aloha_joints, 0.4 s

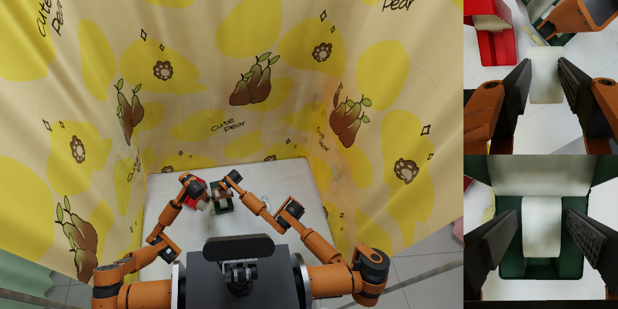R joints 154 -114 -132 -23 20 73 30, 554 48 50, 28 5 -96, 17 -99 0, 53. L joints -117 -101 135 -107 -11 121 -19, 476 135 224, 18 -12 -98, -55 -83 0, 29. Camera -137 13 1481, 57 -2 -82, -8 -100 -3
[-2.041, -1.757, 2.352, -1.871, -0.189, 2.112, -0.338, 0.39, 2.696, -1.988, -2.304, -0.408, 0.351, 1.266, 0.516, 0.73]

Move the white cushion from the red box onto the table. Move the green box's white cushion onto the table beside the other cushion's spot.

[-2.038, -1.753, 2.353, -1.865, -0.186, 2.113, -0.339, 0.22, 2.695, -1.987, -2.303, -0.414, 0.348, 1.271, 0.517, 0.62]
